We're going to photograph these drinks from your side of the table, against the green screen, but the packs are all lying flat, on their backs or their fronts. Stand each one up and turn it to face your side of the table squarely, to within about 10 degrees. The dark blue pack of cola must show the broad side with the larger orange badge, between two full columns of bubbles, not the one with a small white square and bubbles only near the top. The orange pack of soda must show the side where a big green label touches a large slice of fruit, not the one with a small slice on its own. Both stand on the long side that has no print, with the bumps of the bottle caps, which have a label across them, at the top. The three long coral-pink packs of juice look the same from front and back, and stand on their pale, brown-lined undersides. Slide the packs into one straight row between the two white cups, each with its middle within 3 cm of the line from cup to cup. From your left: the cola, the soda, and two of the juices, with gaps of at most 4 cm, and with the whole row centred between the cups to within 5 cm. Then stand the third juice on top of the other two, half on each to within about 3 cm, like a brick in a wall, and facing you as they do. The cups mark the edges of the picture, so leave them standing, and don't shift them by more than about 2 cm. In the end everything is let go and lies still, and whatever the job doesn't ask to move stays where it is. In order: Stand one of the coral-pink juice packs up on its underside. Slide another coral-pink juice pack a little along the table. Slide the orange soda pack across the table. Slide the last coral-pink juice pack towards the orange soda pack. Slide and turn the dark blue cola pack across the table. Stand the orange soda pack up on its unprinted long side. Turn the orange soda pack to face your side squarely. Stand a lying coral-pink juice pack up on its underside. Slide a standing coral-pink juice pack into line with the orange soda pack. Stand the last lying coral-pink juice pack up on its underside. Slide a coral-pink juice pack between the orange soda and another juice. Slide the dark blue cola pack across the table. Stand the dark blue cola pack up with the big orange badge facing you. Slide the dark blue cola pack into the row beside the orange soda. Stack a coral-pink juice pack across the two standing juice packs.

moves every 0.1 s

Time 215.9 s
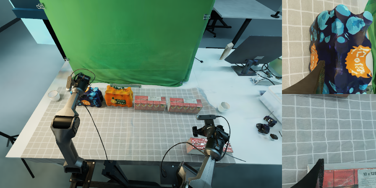C551 R601678326527586544596474490100 L401674398459581541507458590099

R515513491499535521500 L487475459501509499500
R515512490499536520500 L486485447498512498500
R514512490499536520500 L487489445498514498500
R513511490499536519500 L493493444499514498500
R512511489498536519500 L497495444500515498500
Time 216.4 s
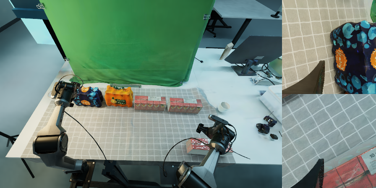C551 R606683322521593530583499445100 L395667374467583544521461590099

R512512488498536518500 L501500444502515499500
R511511488498537518500 L504503444503515499500
R511511488498537517500 L508508446504514500500
R510511488498537517500 L511511447505514501500
R510510487497537516500 L514516450507513502500
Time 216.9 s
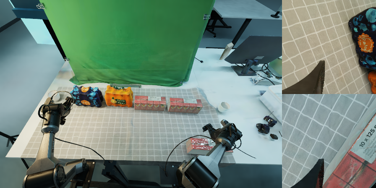C551 R610687317511598519544512411100 L396670348476583551539460583099

R509510487497537516500 L516520452507513504500
R508510486496538516500 L511513471506509503500
R508510486496538516500 L506505490505505501500
R505507491497526511500 L501497503504501500500
R502503496498513506500 L500496506504500500500
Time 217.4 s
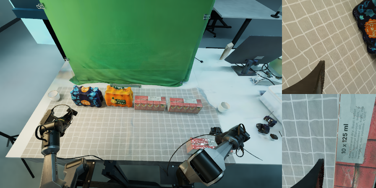C551 R613691312501599512497512401100 L399674337479579557548458577099

R500501499499504502500 L499497505503499499500
L499498505
L499499504
L500499503
hold
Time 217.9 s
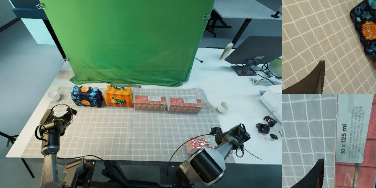C551 R613691312501599512495512401100 L399674338479578559547455576099

hold
hold
hold
hold
R501512501499499501500
R502524502
